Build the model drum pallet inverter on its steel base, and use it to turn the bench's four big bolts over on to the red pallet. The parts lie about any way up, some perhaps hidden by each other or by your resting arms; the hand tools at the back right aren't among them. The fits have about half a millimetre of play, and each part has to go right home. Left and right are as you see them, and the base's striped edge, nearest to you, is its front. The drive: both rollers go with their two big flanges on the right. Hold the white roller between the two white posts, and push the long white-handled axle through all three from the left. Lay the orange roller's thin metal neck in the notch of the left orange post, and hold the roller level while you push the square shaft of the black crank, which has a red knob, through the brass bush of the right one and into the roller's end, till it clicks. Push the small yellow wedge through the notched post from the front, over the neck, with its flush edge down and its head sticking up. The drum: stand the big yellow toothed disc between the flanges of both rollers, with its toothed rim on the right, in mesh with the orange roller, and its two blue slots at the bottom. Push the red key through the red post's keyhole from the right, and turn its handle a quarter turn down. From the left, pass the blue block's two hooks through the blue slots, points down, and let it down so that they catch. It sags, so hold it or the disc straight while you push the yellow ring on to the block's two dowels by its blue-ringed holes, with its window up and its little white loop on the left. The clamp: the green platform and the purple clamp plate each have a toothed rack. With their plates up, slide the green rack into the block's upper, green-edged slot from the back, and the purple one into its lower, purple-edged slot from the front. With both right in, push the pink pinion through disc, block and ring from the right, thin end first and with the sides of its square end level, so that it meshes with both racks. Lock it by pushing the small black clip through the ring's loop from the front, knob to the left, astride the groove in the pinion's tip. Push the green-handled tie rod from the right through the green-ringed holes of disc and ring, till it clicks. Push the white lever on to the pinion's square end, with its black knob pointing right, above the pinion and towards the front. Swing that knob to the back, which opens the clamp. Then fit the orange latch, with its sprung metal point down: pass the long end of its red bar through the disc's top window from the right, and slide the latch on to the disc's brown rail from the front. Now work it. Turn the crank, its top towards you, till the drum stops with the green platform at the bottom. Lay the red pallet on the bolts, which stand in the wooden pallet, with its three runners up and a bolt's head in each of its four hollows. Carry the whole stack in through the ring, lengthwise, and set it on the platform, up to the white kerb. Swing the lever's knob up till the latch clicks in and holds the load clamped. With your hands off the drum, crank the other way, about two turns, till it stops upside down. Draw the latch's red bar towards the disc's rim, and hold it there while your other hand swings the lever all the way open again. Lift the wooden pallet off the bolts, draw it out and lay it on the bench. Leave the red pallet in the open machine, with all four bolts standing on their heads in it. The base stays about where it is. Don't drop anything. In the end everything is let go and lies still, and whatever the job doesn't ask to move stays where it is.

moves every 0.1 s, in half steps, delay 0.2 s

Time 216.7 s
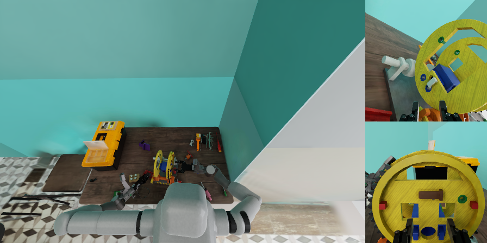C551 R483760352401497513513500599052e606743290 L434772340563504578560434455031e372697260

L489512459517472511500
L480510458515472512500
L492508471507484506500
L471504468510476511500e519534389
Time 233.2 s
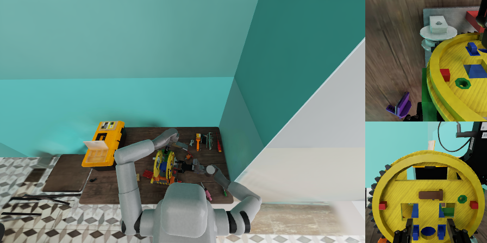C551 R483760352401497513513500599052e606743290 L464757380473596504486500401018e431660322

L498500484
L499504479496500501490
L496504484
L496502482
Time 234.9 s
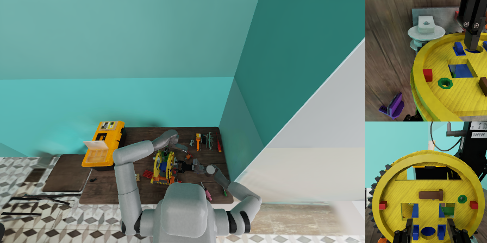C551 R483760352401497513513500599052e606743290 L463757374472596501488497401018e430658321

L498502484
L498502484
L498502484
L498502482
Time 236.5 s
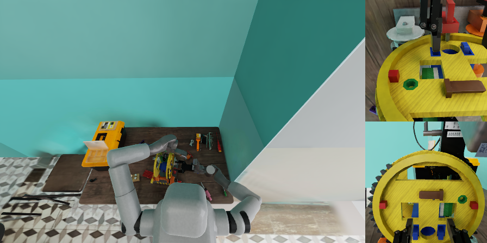C551 R483760352401497513513500599052e606743290 L462757365472596501487498401018e425655317

L498504490e505492496
L498502490
L499502492
L500504494
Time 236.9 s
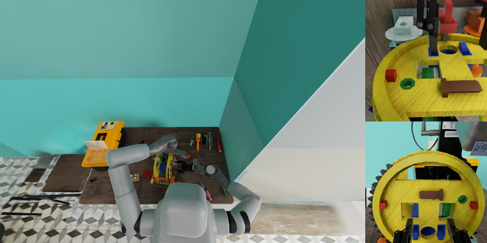C551 R483760352401497513513500599052e606743290 L462757363472596501488498401018e425654317

L499504496
L499502496
L499502496
L499502496
L499504496
L499504496
L499502496
L499502496
L499502496
L499502496
L499502496
L499502496
L499502498
hold
L500500500502500499490
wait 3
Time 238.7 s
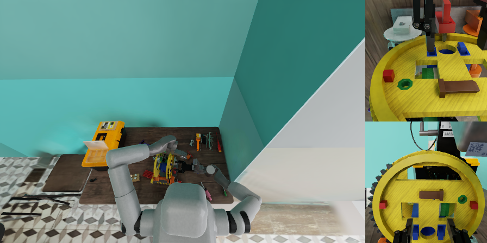C551 R483760352401497513513500599052e606743290 L462757363472596502487498401018e425654317

hold
L500502500500500500526
L500502500500500500526
L500500500500500500520
L501498502500500500505
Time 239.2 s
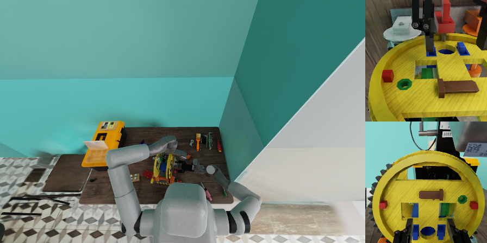C551 R483760352401497513513500599052e606743290 L462757363472596501487498401038e425654316

hold
L502498506
L502498506
L507484506
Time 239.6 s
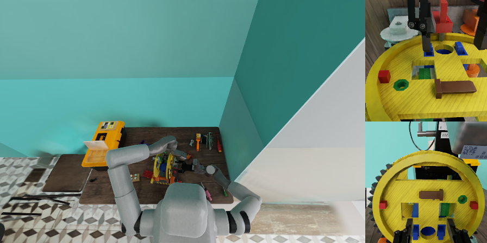C551 R483760352401497513513500599052e606743290 L461757362472596500488497401042e425653316

L511468507
L518446508
L524430508
L521406511507492491500
L514390514508482482500
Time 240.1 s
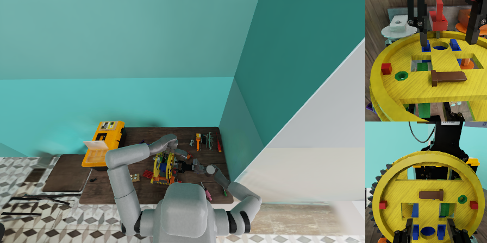C551 R483760352401497513513500599052e606743290 L463749361472596499488495401042e425650313

L497390520509476478479
L485398523510474475479
L474418522510470475487e457480452
L468432524508470476500e458486456
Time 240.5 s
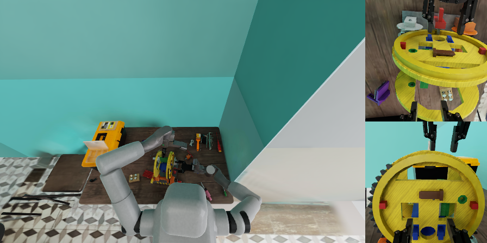C551 R483760352401497513513500599052e606743290 L463729363485599498503499400024e420644305

L458450526509470478500
L458462526511468477500
L455480527513470478500
L452492526514470480500
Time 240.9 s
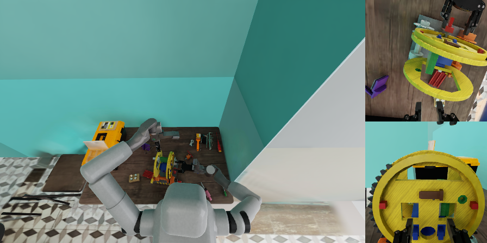C551 R483760352401497513513500599052e606743290 L457719366502600502525501403022e410644298

L451506524512470481500
L452516526514470480500
L450530527514472480500
L450540525515472482500
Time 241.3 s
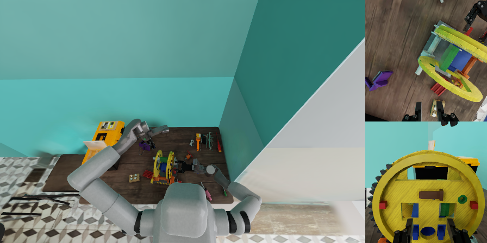C551 R483760352401497513513500599052e606743290 L447720372514598514546506411022e397651293

L469526515509484488500
L473528514509486488500
L464538524514480486500
L464540518510482488500
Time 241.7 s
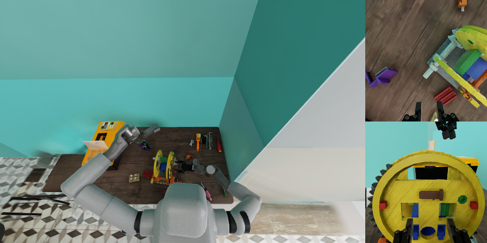C551 R483760352401497513513500599052e606743290 L439726376521595524558508419022e386662289

L468542516511484490500
L464546524515482488500
L460550519510482488500
L462552518510482488500
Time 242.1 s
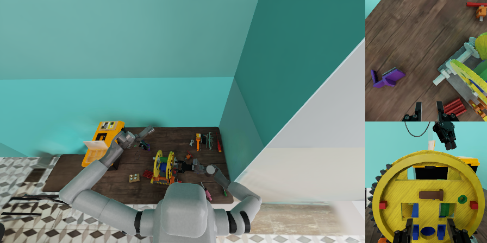C551 R483760352401497513513500599052e606743290 L431736380525590536570509429022e380673284

L461554523513482489500
L459560522513482489500
L459560522513482489500
L458564520511482490500
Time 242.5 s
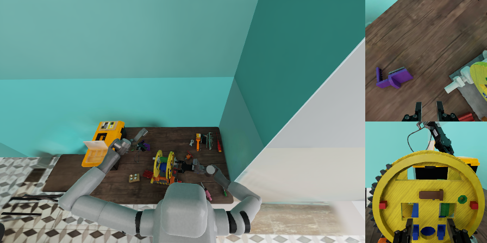C551 R483760352401497513513500599052e606743290 L424746385528584547578509438022e375682279

L459566517511484490500
L472542510506490493500e494528489
L470544511506488493500e495526493
L468546523512486491500
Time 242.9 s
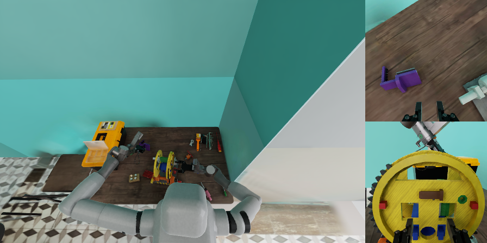C551 R483760352401497513513500599052e606743290 L418758388529578555584507447022e374688276

L458566520510484492500
L470544511505490496500
L473546512505490496500
L471550526512488491500
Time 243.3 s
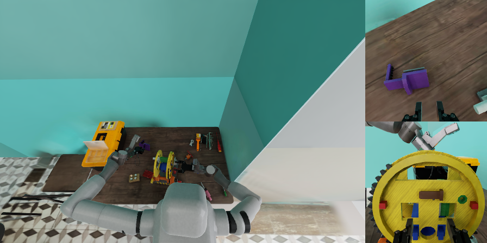C551 R483760352401497513513500599052e606743290 L413767391528573563589505454022e374691276

L465566519510486492500
L472548510505490496500
L483538513504494499500
L486530520506494498500e505518519
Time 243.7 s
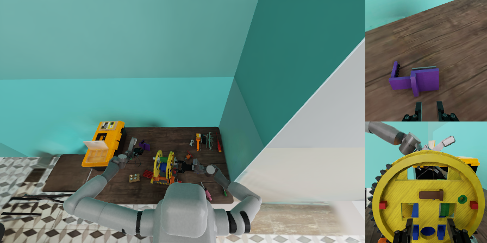C551 R483760352401497513513500599052e606743290 L409775396528566570592503461022e374693279

L487532516503494497500e504520518
L487524516505494496500
L490518514504494499500
L491516512
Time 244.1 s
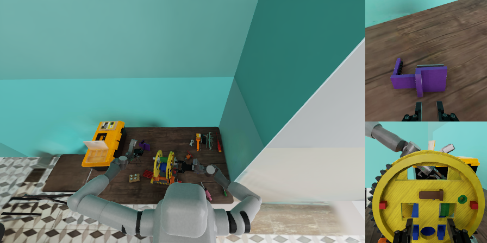C551 R483760352401497513513500599052e606743290 L407782399527562573594501465022e375695283

L493512511504496499500
L491510512504496499500
L491512510502496499500
L491510512
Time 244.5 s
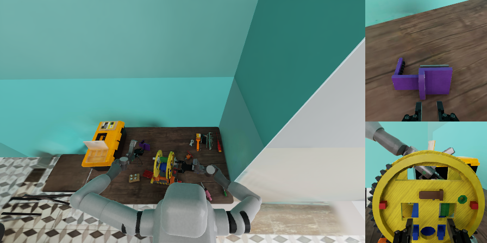C551 R483760352401497513513500599052e606743290 L406785400526561575594500467022e376697285

L493506509
L496500506
L495496504
L495496504
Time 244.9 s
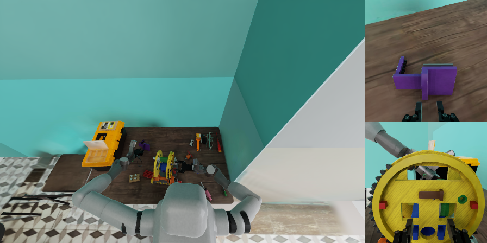C551 R483760352401497513513500599052e606743290 L406786401525561575595500468022e377697287

L495496504
L495496504
L495496504
L497498503
L497498503
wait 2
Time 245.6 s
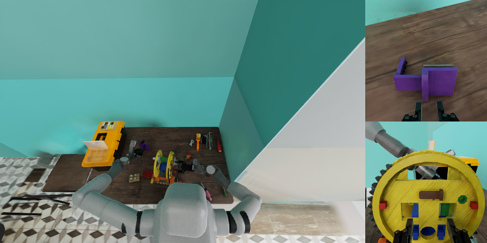C551 R483760352401497513513500599052e606743290 L406786401525560576595500468022e377698288

hold
L499510515502502499500
L501518525504504499500
L503522525
L502520518500504500500
L503512514
L502510512
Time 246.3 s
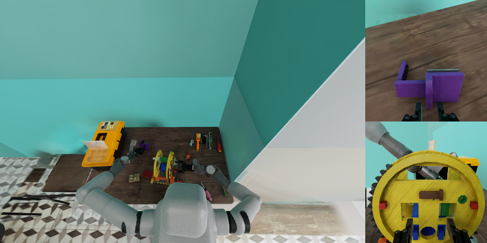C551 R483760352401497513513500599052e606743290 L406789406528559576594500466022e379699292

L505510513
L507510512
L506510511
L506510511
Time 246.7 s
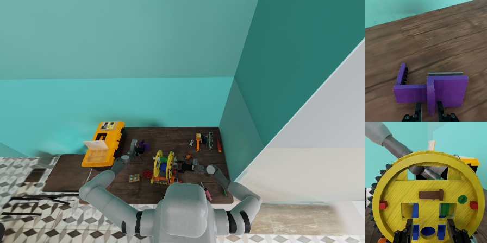C551 R483760352401497513513500599052e606743290 L406791409528559576594500466022e381701295

L505506507
L503502503500500500478
L503500501500500500478
L503500501500500500489
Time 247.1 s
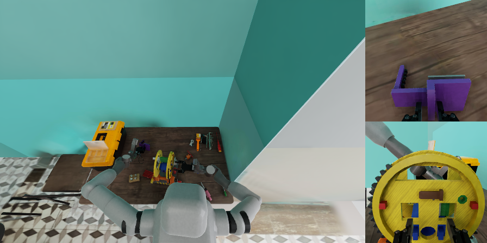C551 R483760352401497513513500599052e606743290 L406792410528559576594500466011e382701297

L503500501500500500492
L502500499500500500492
L502500499500500500492
hold
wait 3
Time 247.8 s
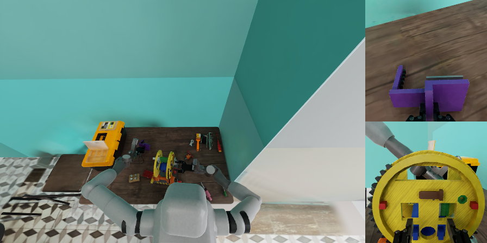C551 R483760352401497513513500599052e606743290 L407792410527559576594500466010e381700294

L500456489500498496492
L501412480501496491492
L501394461503492484492
L505402443504490475492
L507434431501488474492
L506454434502488476492
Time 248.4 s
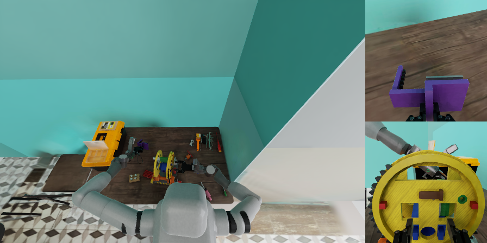C551 R483760352401497513513500599052e606743290 L408776401530557577595490470010e376697283

L509462437502490478492
L506468436502488478492
L506472434502488478492
L507476433502488478492
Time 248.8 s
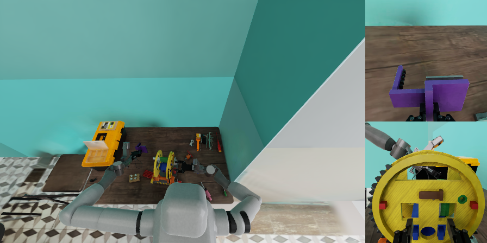C551 R483760352401497513513500599052e606743290 L409769387533551579594474478010e372696265

L507478431502488478492
L508484429501490478492
L507488427501490478492e512482429
L510488428503488480492e514474435
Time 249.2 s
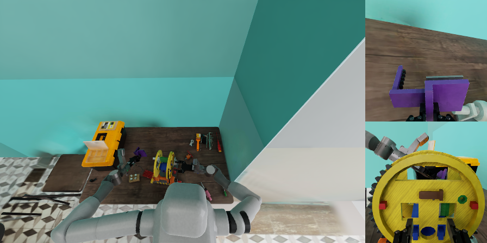C551 R483760352401497513513500599052e606743290 L411765374534545583590460485010e373696249

L511494426501490480492
L510494424501490478492
L509494426503490480492
L514494427503490480492
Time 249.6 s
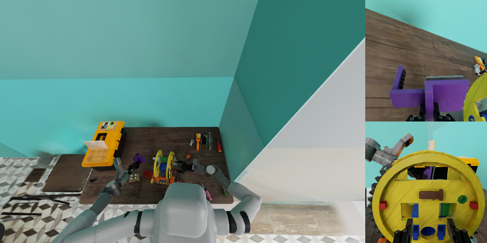C551 R483760352401497513513500599052e606743290 L413762359534538586584447490010e376693235

L515496426501492478492e522456460
L518494427501494478492e518448474
L519500425501494480492
L518498427501494480492
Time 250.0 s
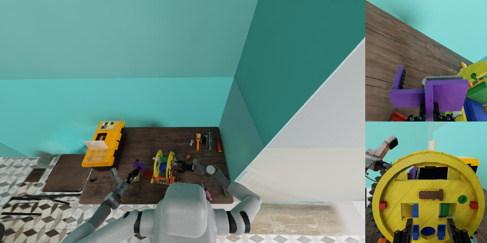C551 R483760352401497513513500599052e606743290 L417760345535530589575435493010e381687226

L522500428501496478492e511456496
L526498431502498478492e502454516
L531506427498500477492
L536506429497502475492
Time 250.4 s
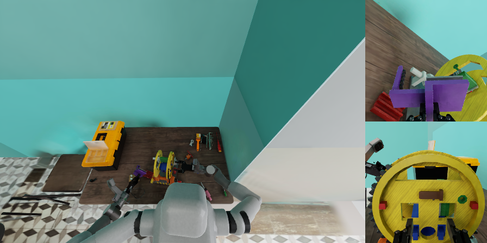C551 R483760352401497513513500599052e606743290 L421758332536521591565424492010e384679223

L538504435499504475492
L535506440500504477492e481490541
L539508445497504475492e469500560
L554514444495510474492
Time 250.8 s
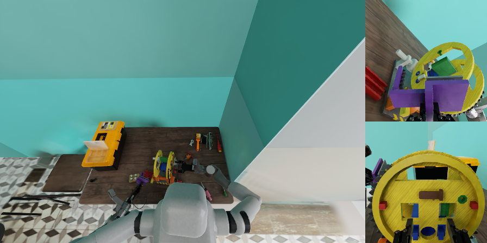C551 R483760352401497513513500599052e606743290 L428757319541513590550414489010e383676226

L542512457497508480492
L546514468495510476492e472532557
L560514472494512472492e465546579
L549512476495510481492
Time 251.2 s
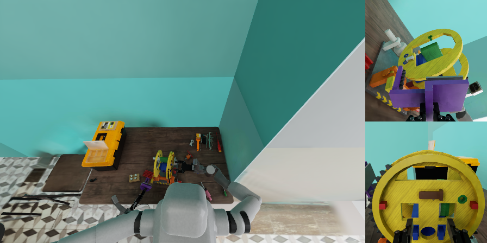C551 R483760352401497513513500599052e606743290 L438759311548507587534407489010e378680237

L549514488492506479492
L559518499490506474492
L551510500494508479492e485554569
L543510518494500483492e493554569
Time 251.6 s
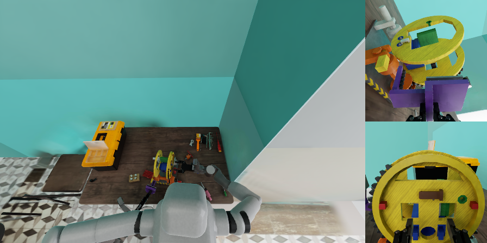C551 R483760352401497513513500599052e606743290 L449762308553503584516402493010e373689249

L544514533492492484492
L548506531493494481492
L533500520495496487492
L517498524498492494492
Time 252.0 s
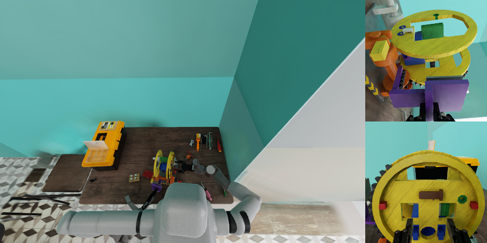C551 R483760352401497513513500599052e606743290 L457764314551501586505400498010e372700261

L512496526499490496492
L511494524500492496492
L509496520501492497492
L508498516499494498492e502518493
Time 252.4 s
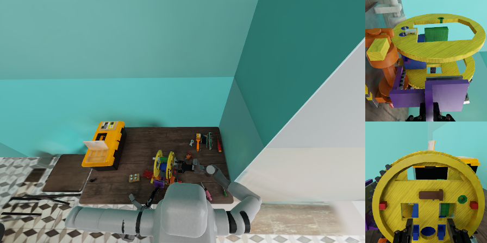C551 R483760352401497513513500599052e606743290 L459765319545501589502400500010e373706266

L507498514499496496492e502514489
L503498514499494498492
L503500514499494498492
L507498512499494498492
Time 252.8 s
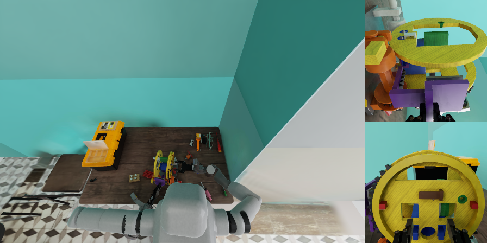C551 R483760352401497513513500599052e606743290 L460765322541501591501400501010e373710266

L505498507
hold
hold
hold
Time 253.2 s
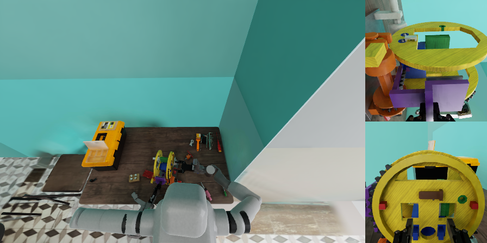C551 R483760352401497513513500599052e606743290 L461764324539502592501400502010e374712265

L500498506
L502498512503502501492
L502498512
L500498511
L501498508e499504485
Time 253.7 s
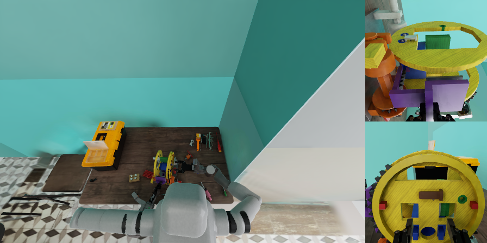C551 R483760352401497513513500599052e606743290 L461764325539501592501400501010e374712265

L501498508e500504483
L495502504
L497502503
L498502505
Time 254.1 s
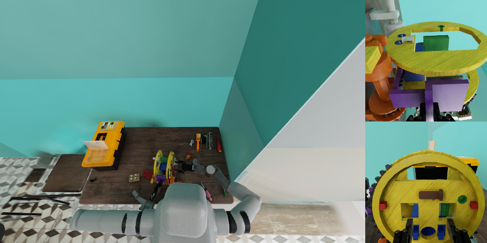C551 R483760352401497513513500599052e606743290 L462764326539501592501400500010e374712264

L500502506
L500500506
L499498509e501504487
L499498509e501506485
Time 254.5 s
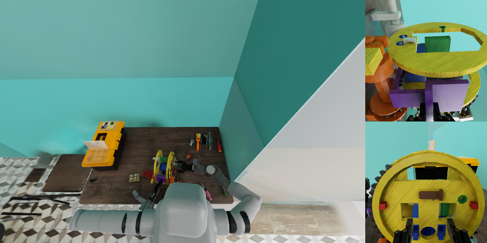C551 R483760352401497513513500599052e606743290 L462765327539501592501400501010e374712263

L500500504
L500500504
L499500509503500501492
L501500515
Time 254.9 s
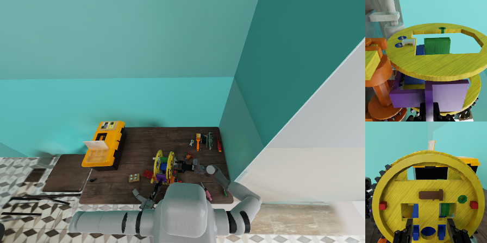C551 R483760352401497513513500599052e606743290 L462764329539501592501400501010e374713262

L501500515
L501498515e502508489
L502500516e501508487
L500500513
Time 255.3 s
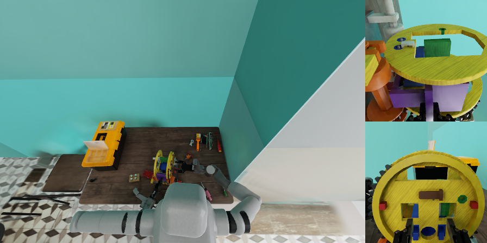C551 R483760352401497513513500599052e606743290 L462764331539500592502400500010e374713262

L500500513
L501500515
L501498515
L501498515
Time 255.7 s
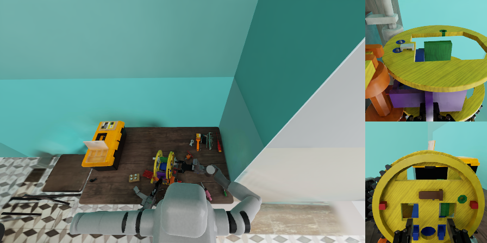C551 R483760352401497513513500599052e606743290 L462764334539500592501400500010e374714260

L502498516
L502498516e502508489
L501498515e503510486
L499500513
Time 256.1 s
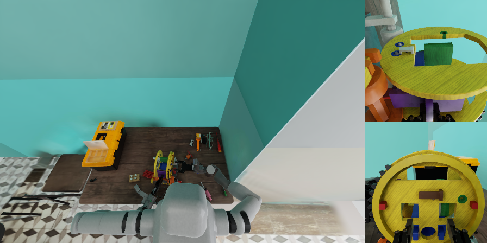C551 R483760352401497513513500599052e606743290 L463764337539501592502400500010e374715260

L500500513
L501498515
L502498516
L501498515
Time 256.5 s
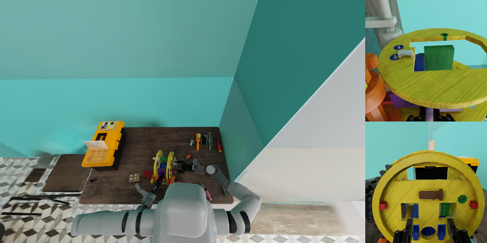C551 R483760352401497513513500599052e606743290 L463764339539501592501400500010e375716259

L500498513
L500498513e504510488
L500498511e503510486
L498500507
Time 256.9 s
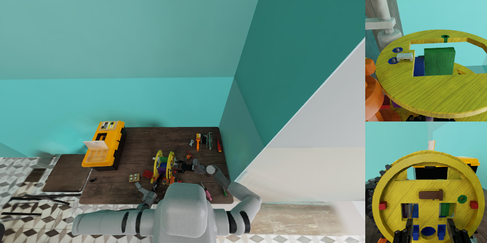C551 R483760352401497513513500599052e606743290 L464764341540501592502400500010e375717259

L500500506
L500500506
L500498506
L499498509
